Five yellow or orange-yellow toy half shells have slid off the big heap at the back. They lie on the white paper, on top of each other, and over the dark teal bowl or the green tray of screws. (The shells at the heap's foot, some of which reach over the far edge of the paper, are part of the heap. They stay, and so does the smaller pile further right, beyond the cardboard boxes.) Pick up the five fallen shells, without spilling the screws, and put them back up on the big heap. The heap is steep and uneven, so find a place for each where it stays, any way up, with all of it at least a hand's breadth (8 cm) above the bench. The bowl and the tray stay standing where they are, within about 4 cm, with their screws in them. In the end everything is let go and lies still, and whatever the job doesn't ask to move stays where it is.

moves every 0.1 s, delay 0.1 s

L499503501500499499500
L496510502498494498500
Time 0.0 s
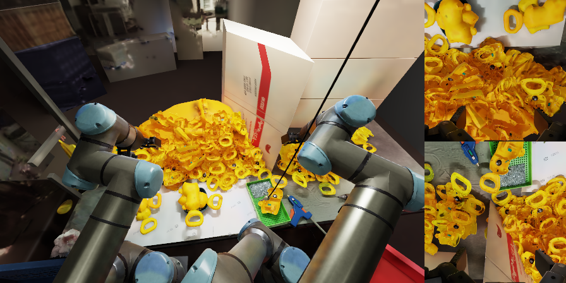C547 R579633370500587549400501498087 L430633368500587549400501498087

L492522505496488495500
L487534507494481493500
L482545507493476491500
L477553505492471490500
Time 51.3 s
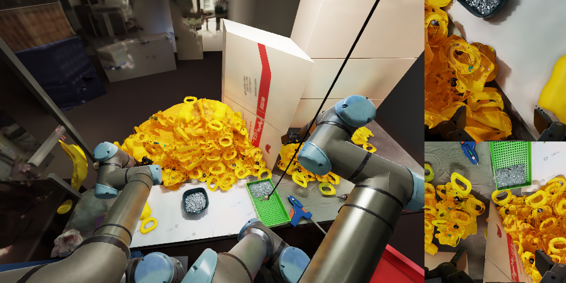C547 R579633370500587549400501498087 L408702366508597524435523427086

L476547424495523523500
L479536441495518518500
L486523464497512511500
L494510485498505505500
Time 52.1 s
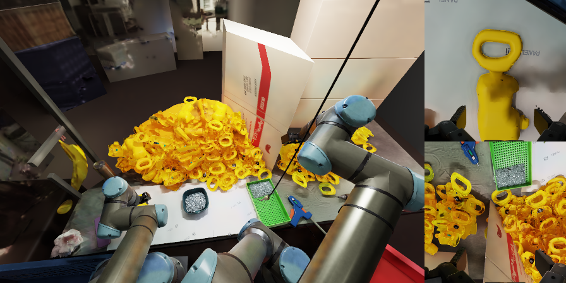C547 R579633370500587549400501498087 L400717342489598517416500446086

hold
L499505503500500501500
L499511505
L499511504
L499512502
L499513501
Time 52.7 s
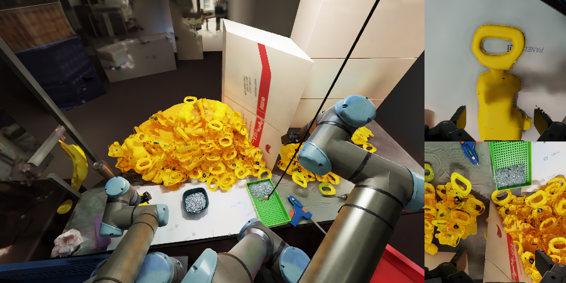C547 R579633370500587549400501498087 L400720344488598517416499446086

L499515501
L499514501
L498515502
L499514501
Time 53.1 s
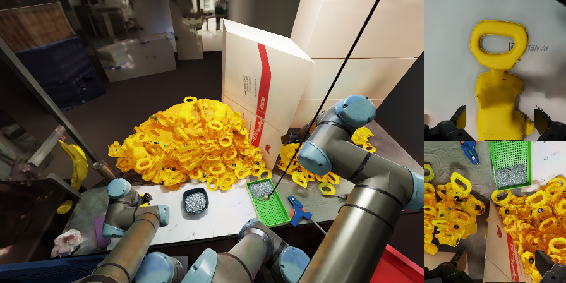C547 R579633370500587549400501498087 L399725345488598517416499446086

L499514501
L499513501
L499514501
L499512501
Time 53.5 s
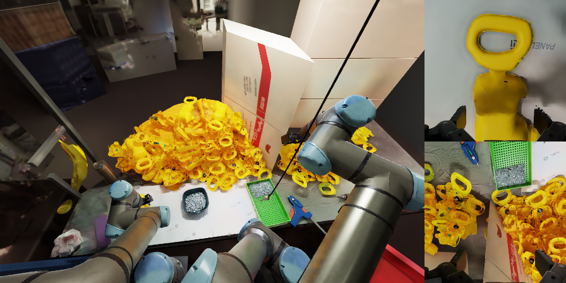C547 R579633370500587549400501498087 L399730345488598517416499446086

L499511501
L499509500
L499508500
L500508500
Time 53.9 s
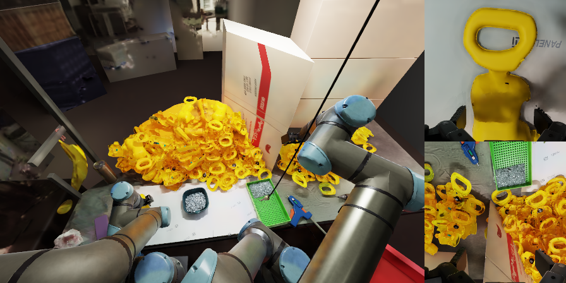C547 R579633370500587549400501498087 L398733346488598517416499446086

L500506500
L500504499
L500501499500500501460
L500501499500500501460
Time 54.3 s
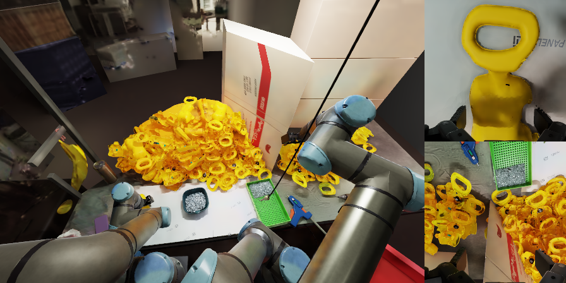C547 R579633370500587549400501498087 L398735346487598517416499446086

L500501499500500500460
L500501499500500500460
L500498499499500500460
L501495499499500500460
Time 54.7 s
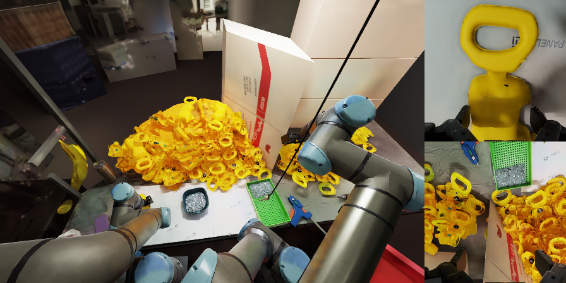C547 R579633370500587549400501498087 L398735346487598517416498446078

L501490500
L500485501
L500482501
L500485501
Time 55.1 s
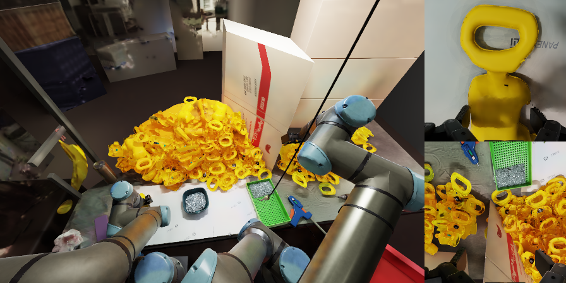C547 R579633370500587549400501498087 L398730345488598516416499446078

L500492501
L500497502
hold
hold
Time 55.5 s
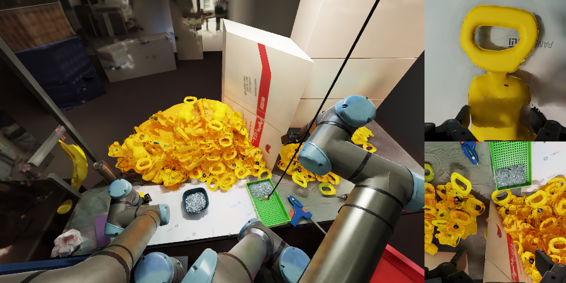C547 R579633370500587549400501498087 L398728346488598517416499446078

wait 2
L499495503
L495483508
L491464515
L486445518
L484430515
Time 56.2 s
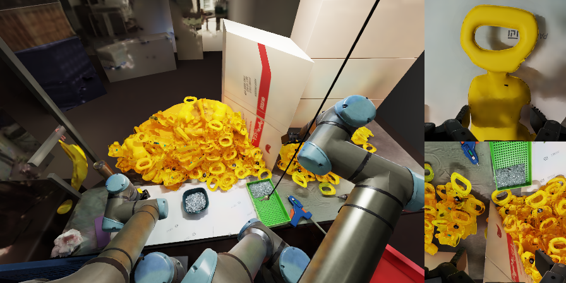C547 R579633370500587549400501498087 L395718350487598516416498446078

L483420507
L484417498
L487422491
L490436487
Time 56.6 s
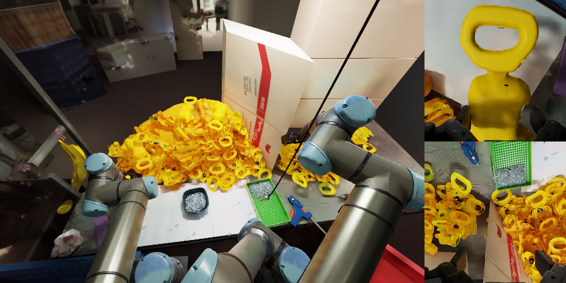C547 R579633370500587549400501498087 L390689350487598517416498446078

L495458489
L498482494
L500496498
hold
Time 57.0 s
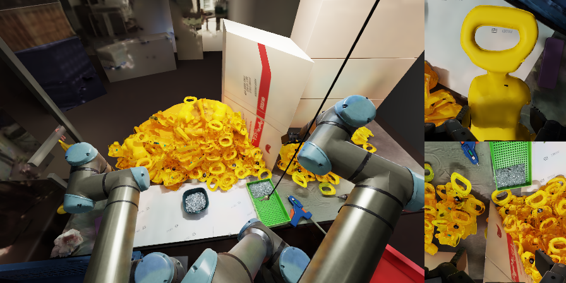C547 R579633370500587549400501498087 L388678348487598517416499446078

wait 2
L500498502
L500493509499502500490
L501485520499505499490
L503478532498508499490
L504472542498510499490
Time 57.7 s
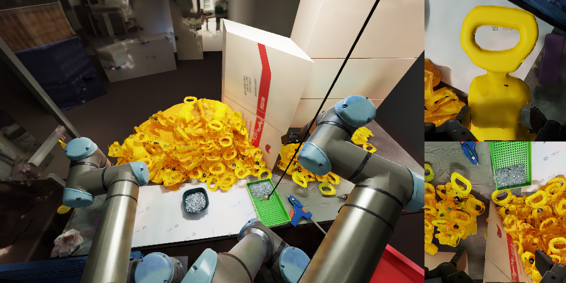C547 R579633370500587549400501498087 L389674354489598516414499450078

L506468552498512499490
L507466561498514499490
L510465568497516499490
L512466574497517499490
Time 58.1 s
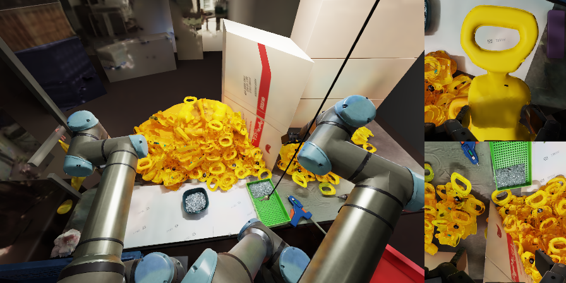C547 R579633370500587549400501498087 L391662374493599515406498465078

L515468579497518498490
L517472582497519498490
L520476584497520498490
L523482584497520499490
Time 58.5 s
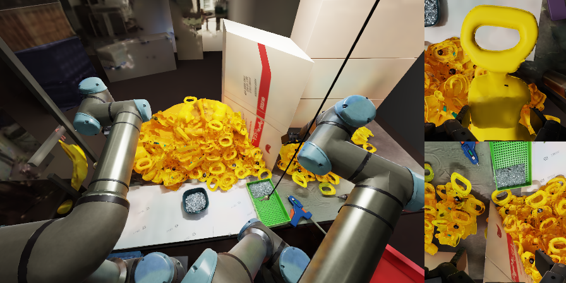C547 R579633370500587549400501498087 L396651404498599512401500488078

L526488583497520498490
L529494580497520498490
L530499575498520498490
L531505570498519498490
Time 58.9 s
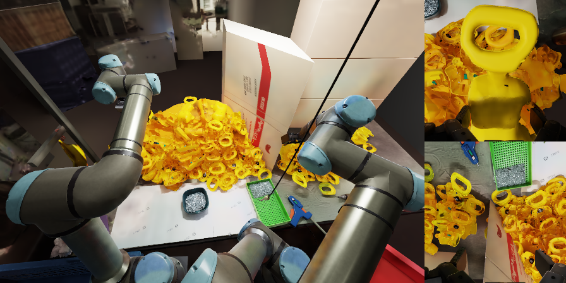C547 R579633370500587549400501498087 L406647433503600509401502513078

L531510563498518498490
L531513556498517498490
L530515548498515498490
L527516541499513498490
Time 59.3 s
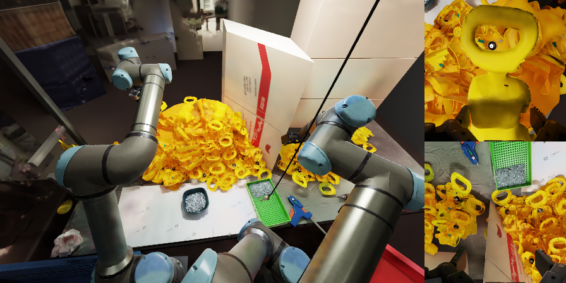C547 R579633370500587549400501498087 L417651454507600506406505534078

L524516534499511498490
L520514526499510499490
L515511518499507499490
L510507510499504499490
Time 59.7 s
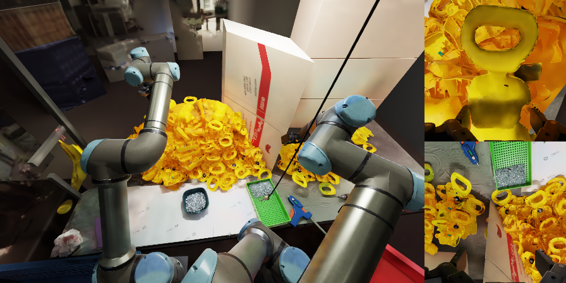C547 R579633370500587549400501498087 L424656465510599504411507545078

L505504504
L502502502
hold
hold
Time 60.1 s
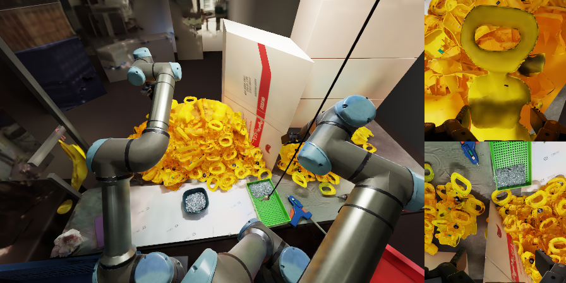C547 R579633370500587549400501498087 L425657466510599503412508546078

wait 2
L501506500501501501490
L501512500
L501511500
L500508500
L500509500
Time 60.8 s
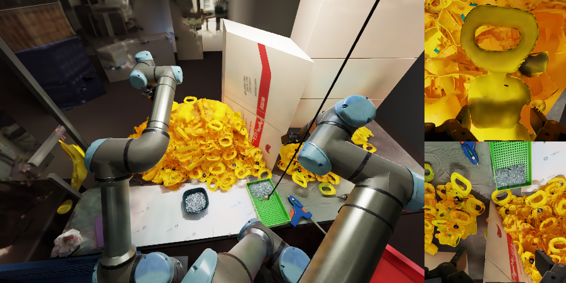C547 R579633370500587549400501498087 L425660466510599504412507547078

L500512499
L500508499
L500505499
L500503500
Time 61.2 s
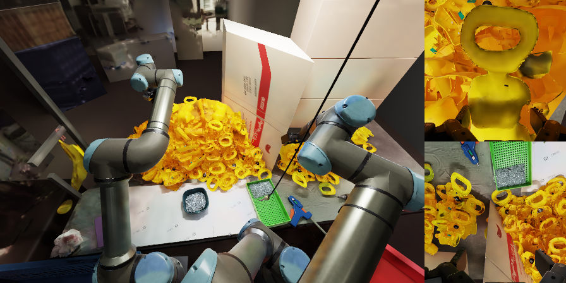C547 R579633370500587549400501498087 L425664466510599504412507547078

L500500499500500500514
L500500499500500500508
L500500499500500500508
L500500499500500500507
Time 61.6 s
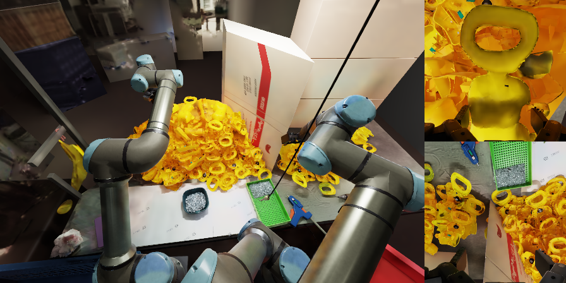C547 R579633370500587549400501498087 L425665466510599504412507547086

L500496499
L499492499
L499487499
L498485500
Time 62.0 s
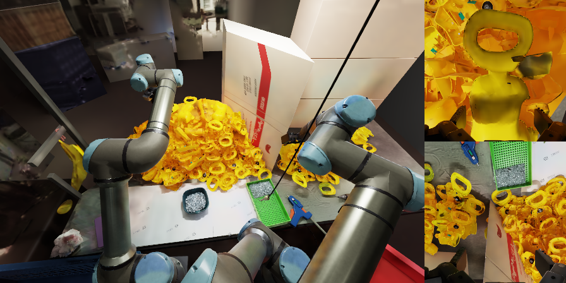C547 R579633370500587549400501498087 L425662466510599504412507547086

L498488500
L498488500
L498487500
L498488500
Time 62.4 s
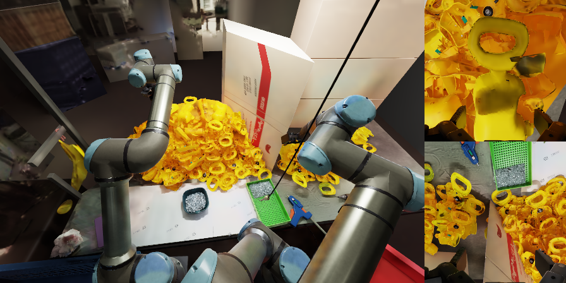C547 R579633370500587549400501498087 L425657466510599504412507547086

L498488501
L498488500
L498492501
L499498500
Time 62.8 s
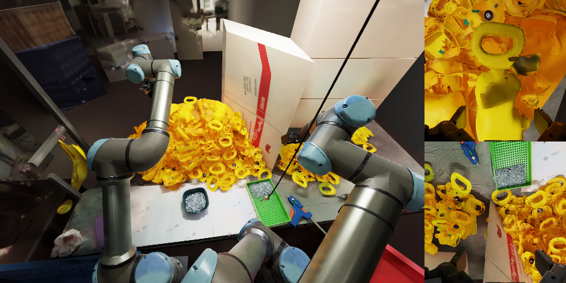C547 R579633370500587549400501498087 L424652466510599504412507547086

L499502500
hold
hold
hold
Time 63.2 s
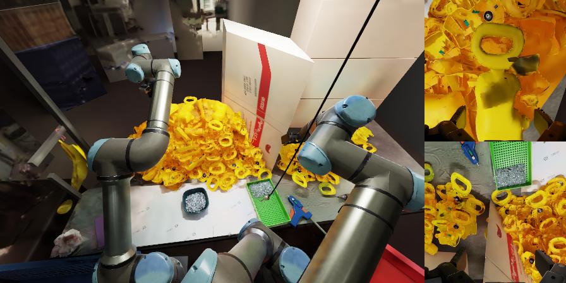C547 R579633370500587549400501498087 L424653466510599504412507547086

hold
L487489488500498500500
L463469464500494500500
L454462452500492500500
L470474467500494500500
L491493489
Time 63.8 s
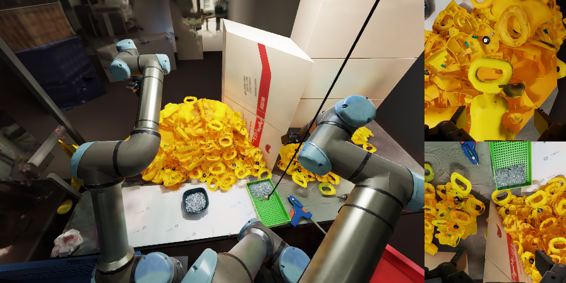C547 R579633370500587549400501498087 L412642453509599505409507541086

hold
hold
hold
hold
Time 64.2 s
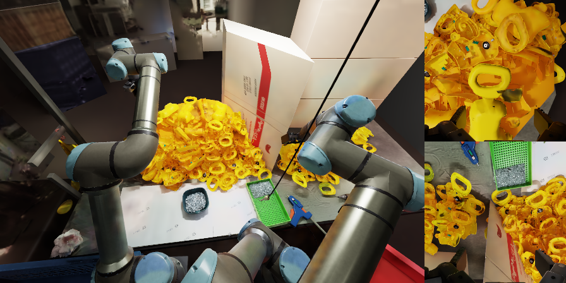C547 R579633370500587549400501498087 L412642453509599505409507540086

hold
hold
hold
hold
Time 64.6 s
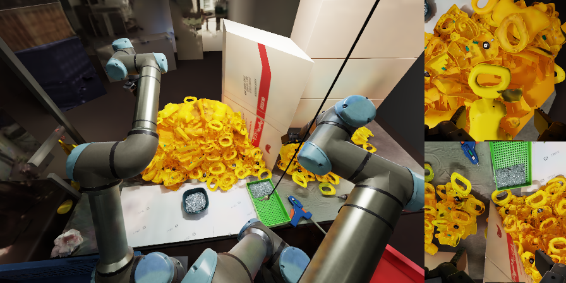C547 R579633370500587549400501498087 L412642453509599504409507540086

hold
hold
hold
hold
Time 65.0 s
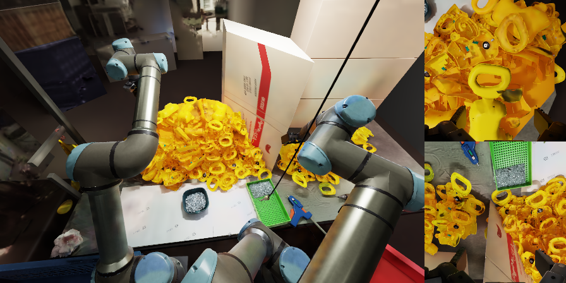C547 R579633370500587549400501498087 L412642453509599504409507540086

done
